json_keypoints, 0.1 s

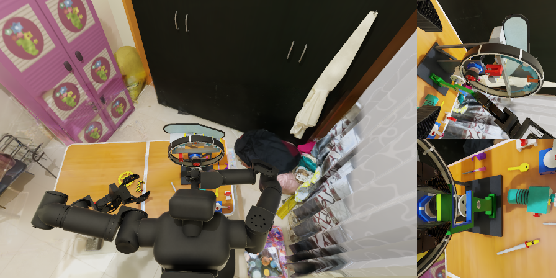R 384 20 278, 50 3 -87, -6 100 0, 43. L 301 283 325, 63 -73 -28, -76 -65 0, 105. Camera -142 -42 1521, 52 -1 -85, 2 -100 2
{"right": {"points": [324.6, 15.4, 382.0, 386.3, -12.0, 277.8, 382.2, 51.3, 278.0]}, "left": {"points": [225.6, 369.7, 358.7, 253.2, 241.7, 324.6, 348.2, 323.4, 324.8]}}

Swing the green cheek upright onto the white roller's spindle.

{"right": {"points": [323.9, 16.0, 377.7, 383.8, 10.1, 273.4, 382.5, 30.0, 273.4]}, "left": {"points": [225.7, 369.8, 358.7, 253.3, 241.8, 324.4, 348.2, 323.3, 324.8]}}
